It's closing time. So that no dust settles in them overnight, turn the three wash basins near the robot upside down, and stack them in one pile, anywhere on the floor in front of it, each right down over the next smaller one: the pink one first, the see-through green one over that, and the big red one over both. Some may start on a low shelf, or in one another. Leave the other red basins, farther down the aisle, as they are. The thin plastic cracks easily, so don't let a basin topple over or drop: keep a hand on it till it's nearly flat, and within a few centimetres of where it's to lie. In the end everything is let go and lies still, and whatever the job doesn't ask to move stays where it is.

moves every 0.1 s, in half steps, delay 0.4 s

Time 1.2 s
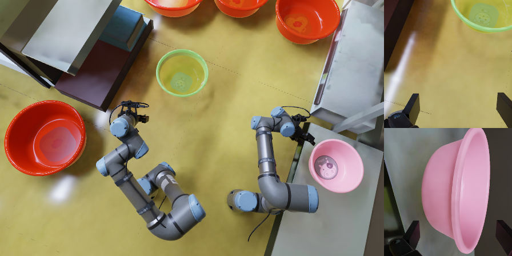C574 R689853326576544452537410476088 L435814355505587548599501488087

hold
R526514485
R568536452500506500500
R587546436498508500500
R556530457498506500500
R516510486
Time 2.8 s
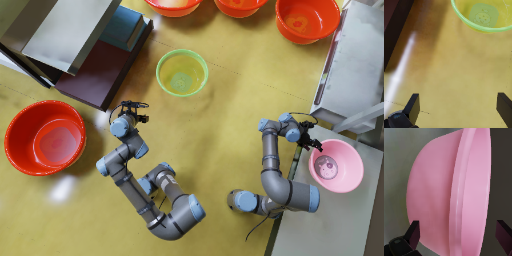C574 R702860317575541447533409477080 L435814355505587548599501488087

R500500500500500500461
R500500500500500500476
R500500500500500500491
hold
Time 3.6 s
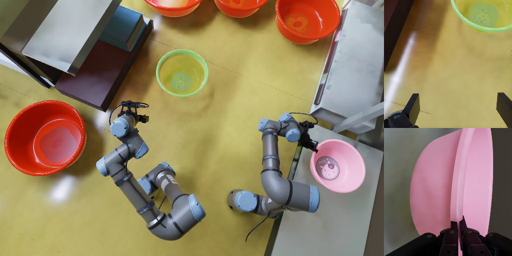C574 R702860317575541447533409477004 L435814355505587548599501488087

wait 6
R496484501
R489470505
R468450510504500500497
R448444512506500503497
R423432517509498511497
R409426519512496518497
R400422524517494524497
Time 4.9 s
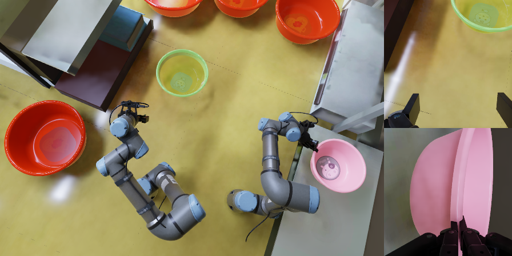C574 R700855318575541447533409477004 L435814355505587548599501488087

R398424524519492529497
R398426524520490533497
R397426521522490535497
R394426523524490537497
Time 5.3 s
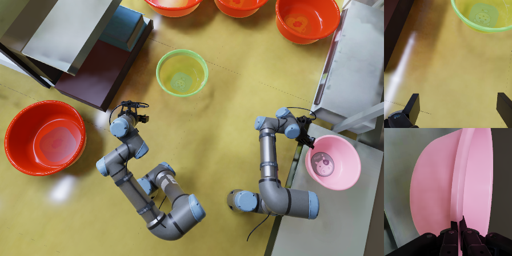C574 R687844321572549451540413472004 L435814355505587548599501488087

R394428523522490537497
R394430523521490539497
R396430523519490539497
R396430523519490539497
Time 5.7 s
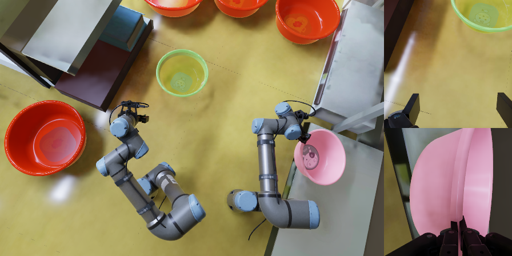C574 R666829325561571465561430463004 L435814355505587548599501488087

R396432523519490539497
R397432521519492541497
R396434523519492541497
R396434523517490540497
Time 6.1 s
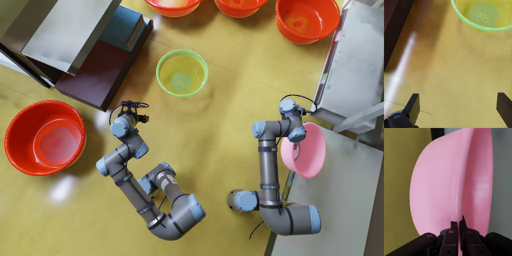C574 R649818329545586477576449460004 L435814355505587548599501488087

R396436523517490540497
R398434524517490540497
R398436524517492540497
R417450520514492534497
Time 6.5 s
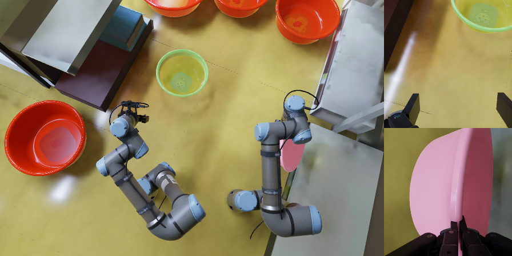C574 R630806333523597490588475460004 L435814355505587548599501488087

R436462516509494525497
R468482510504496513497
R485492506
R500500502
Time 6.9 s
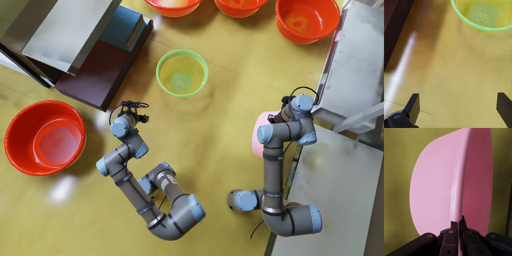C574 R612794337498600501593502464004 L435814355505587548599501488087

hold
hold
hold
R491506507500498502497
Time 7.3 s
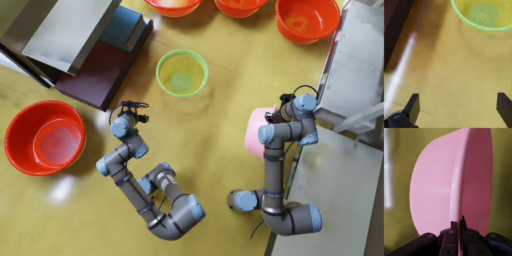C574 R606790339490599504594511467003 L435814355505587548599501488087

R467520524497492508497
R431542550494482517497
R392566571489470527497
R360584585488462535497
R333598592487456543497
R311610591488454549497
R298618584487454553497
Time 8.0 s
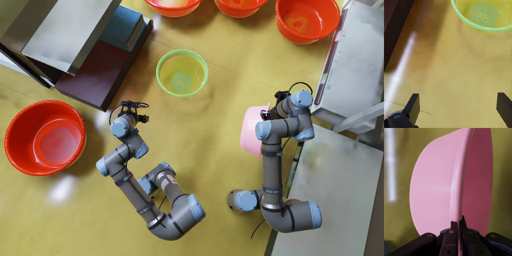C574 R598795344483598500595517473003 L435814355505587548599501488087

R290624568487454557497
R292624555489456559497
R298622539490460561497
R309616527491466559497
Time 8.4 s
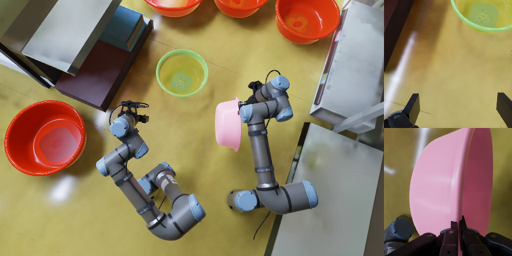C574 R568812360459590485591541496003 L435814355505587548599501488087

R329606513491472555497
R350596503492478551497
R376584495494484546497
R400570492495488538497
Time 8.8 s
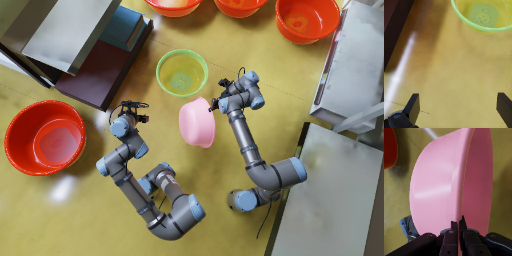C574 R530834370435568465568572514003 L435814355505587548599501488087

R429552491497492528497
R456532495498496518497
R482516498499498508497
R494506499
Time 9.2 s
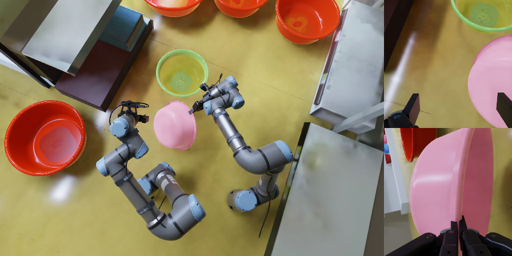C574 R504851371423543453539590518003 L435814355505587548599501488087

hold
hold
hold
hold
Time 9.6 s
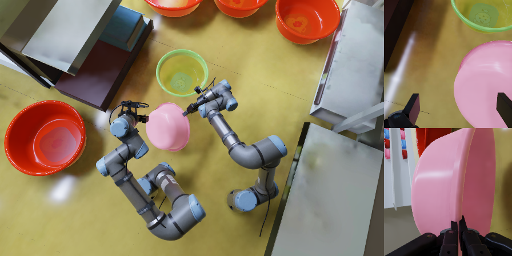C574 R497856370420534450529594518003 L435814355505587548599501488087

R509530511
R535602539500500498497
R572692565502500496497
R602748571
R606746552502500496494
R581676528502500498491
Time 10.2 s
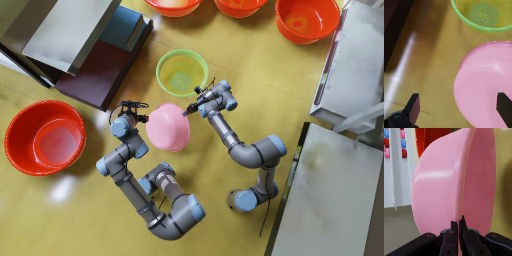C574 R497860371420534450529594518003 L435814355505587548599501488087

R541586509500500498489
R512522501500500498488
R502502500500500498488
R502502500500500500488
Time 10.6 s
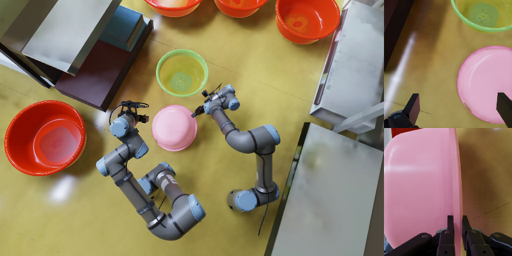C574 R514900382421537451531593519011 L435814355505587548599501488087

hold
hold
R502506500
R504512500
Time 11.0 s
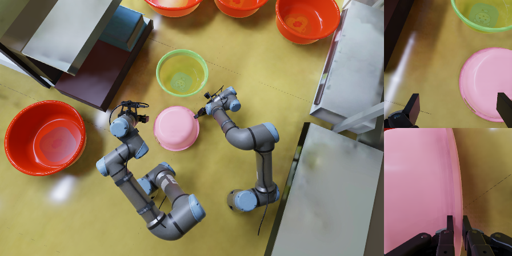C574 R517906382421538451532593519012 L435814355505587548599501488087

R504518500502500498490
R504520500
R504520500
R504520499
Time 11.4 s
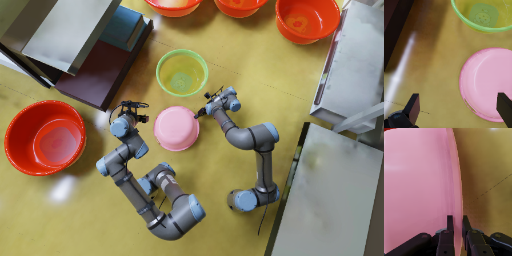C574 R517907382421537451532593519012 L435814355505587548599501488087

R504512500500500498514
R506506503500500498513
R511502505500500498513
R515500510500500500510
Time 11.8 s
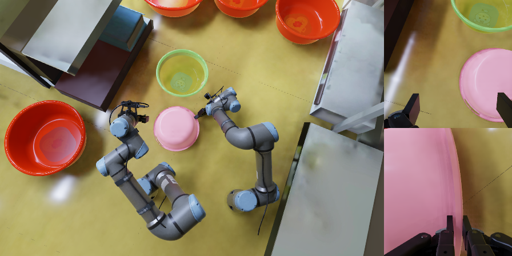C574 R517910383422538451532592520012 L435814355505587548599501488087

R523500513
R526500515
R519500510
R524486515
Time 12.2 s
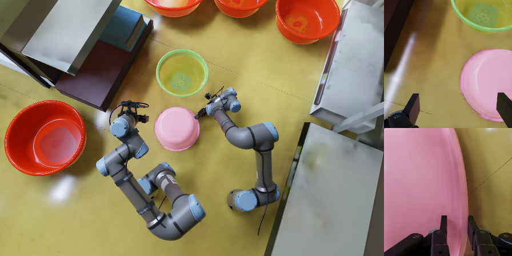C574 R519911383422539451533592521025 L435814355505587548599501488087

R534470520
R543434526500500500540
R535406523502500500540
R539388513502502500540
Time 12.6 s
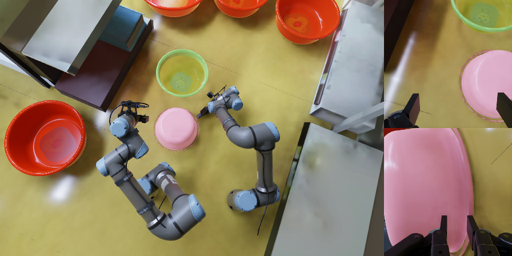C574 R523910386422539451533592520025 L435814355505587548599501488087

R548388506502506500540
R568396500500512500539
R581404500502516500527
R591414499500520498514
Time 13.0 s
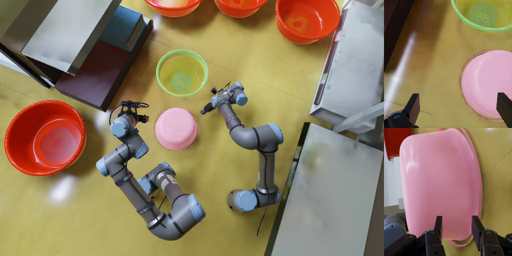C574 R529899389422539451534592520043 L435814355505587548599501488087

R593416499500520498500
R595418498500522498500
R597420498502522498500
R597420498500524498500
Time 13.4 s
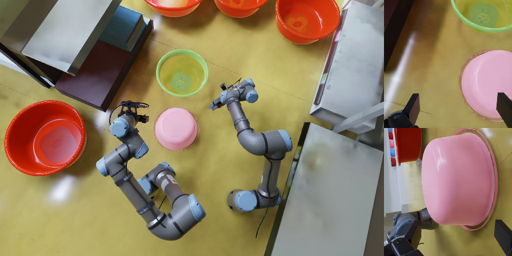C574 R541881390419540458535592518086 L435814355505587548599501488087

R597420500500522498500
R597422498500524498500
R599424498502524498500
R601424499502524498500
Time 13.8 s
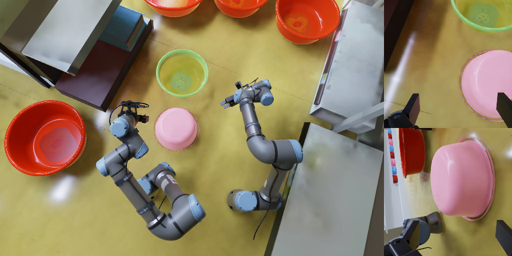C574 R559866390414541469539591514088 L435814355505587548599501488087

R599426498500522498500
R601424500500524498500
R601426499500524498500
R603426499500524498500
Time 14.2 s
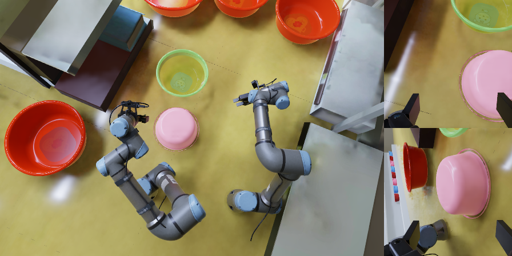C574 R579851390411543484542590507088 L435814355505587548599501488087

R603426499500524498500
R605428499500524498500
R605430499500524498500
R605430499500524498500
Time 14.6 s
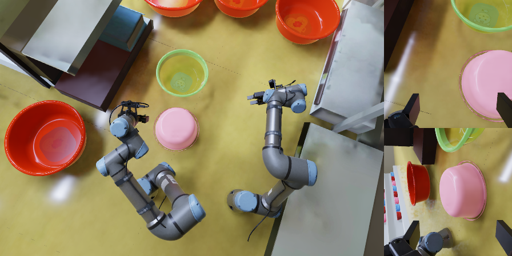C574 R595840390410544496544590501088 L435814355505587548599501488087

R603430497500526498500
R585442497500522498500
R567454498500516498500
R532476500500508498500
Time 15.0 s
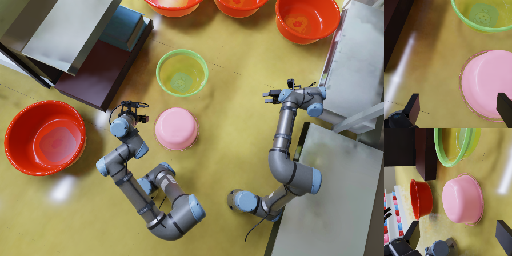C574 R614828390411545510545589495088 L435814355505587548599501488087

R514490500
hold
hold
hold
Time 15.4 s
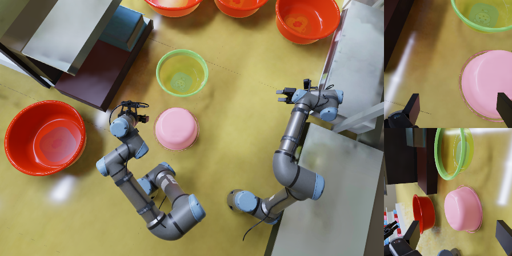C574 R629818390414546521545589489088 L435814355505587548599501488087

hold
L498502504
L492506513495502505500
L484516530489506511500
L480524550484510516500
L479534572481512522500
L484542593480512528500
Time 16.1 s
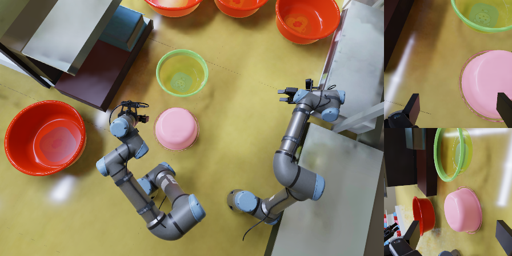C574 R630818390414546521545589488088 L435814356504588548599501488087

L496554616480514534500
L515564637481516540500
L543574657484518544500
L576584665488520549500
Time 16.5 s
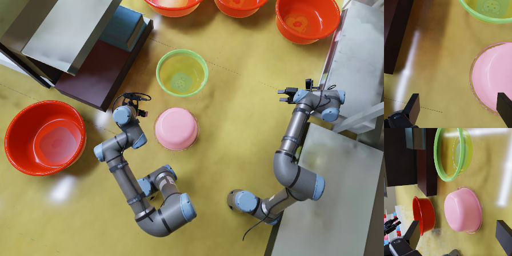C574 R629817390414546521545589488088 L431820368495593538597513481087

L612594667494522552500
L649602660501522555500
L686608642507524553500
L715612616514524552500
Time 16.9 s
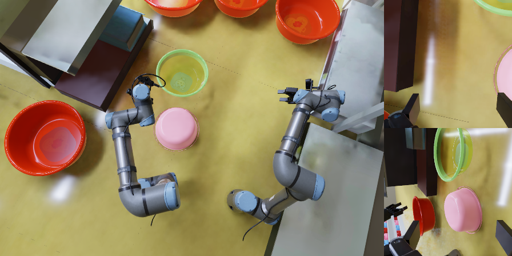C574 R629817390414546521545589488088 L435831391477592530590532470087

L734612582518524549500
L738612548523522545500
L732606515525522539500
L717600489526522533500
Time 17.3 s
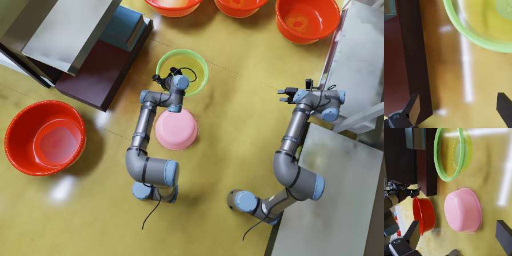C574 R629817390414546521545589488088 L463849418452580536569560459087

L692588467525520527500
L658574459522516521500
L616556460516512516500
L570534474511508509500
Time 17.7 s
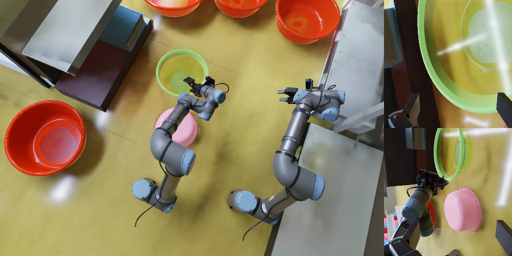C574 R629817390414546521545589488088 L506869426439558554543582461087

L530516488503504504500
L508504497
hold
hold
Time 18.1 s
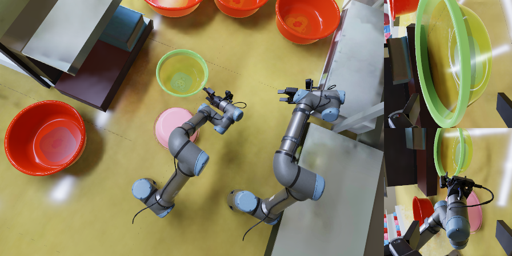C574 R629817390414546521545589488088 L534882419438541567527591469087

hold
L486510516
L455532553500498500500
L425552583
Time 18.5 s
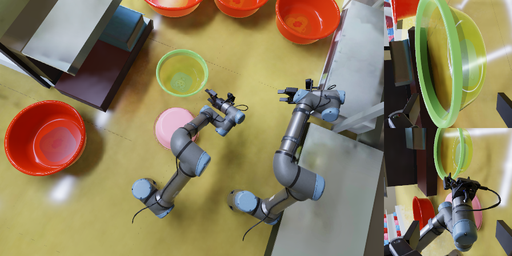C574 R629817390414546521545589488088 L535882419439541568527591469087

L426552575500496500500
L459530539
L489510511
hold
hold
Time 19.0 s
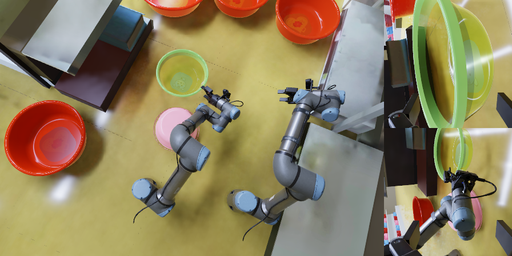C574 R629817390414546521545589488088 L527888428438541567527591470087

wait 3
L500502500500500500460
L500502500500500500460
L500500500500500500460
L500500500500500500460
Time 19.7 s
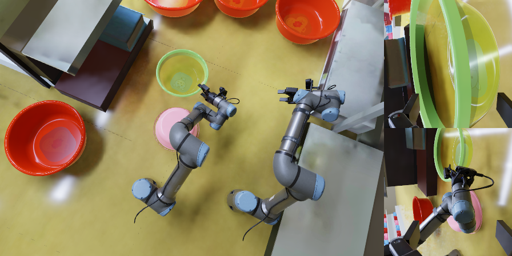C574 R629817390414546521545589488088 L523890432438541567528591470087

L500500500500500500460
L500500500500500500460
L500500500500500500471
L500500500500500500487
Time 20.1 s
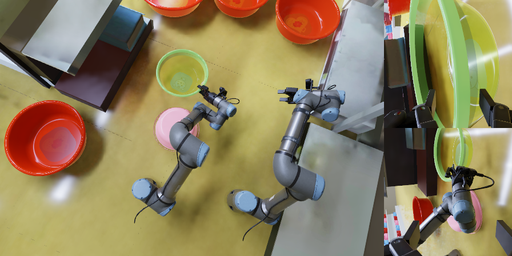C574 R629817390414546521545589488088 L523890432438541567528591470049

L500500500500500500493
L500500500500500500494
L500500500500500500494
hold
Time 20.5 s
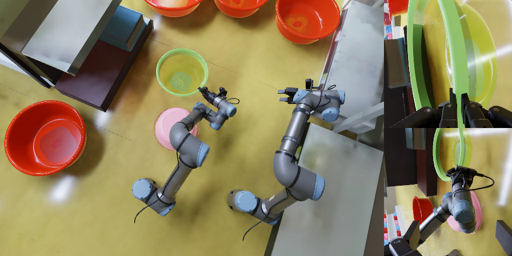C574 R629817390414546521545589488088 L523890432438541567528591470007

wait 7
L498482500
L498466498
L498434500
L498416500
L498390498
L499376496498500498494
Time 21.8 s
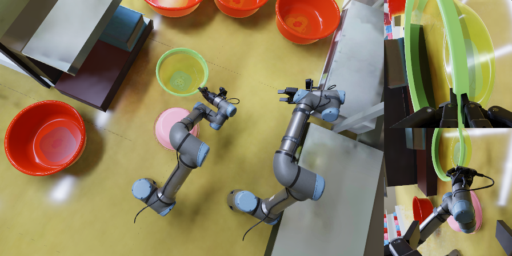C574 R629817390414546521545589488088 L523889431438541566527591470006

L498368484495500493494
L497368473489500489494
L491374457484498482494
L490378448480496479494
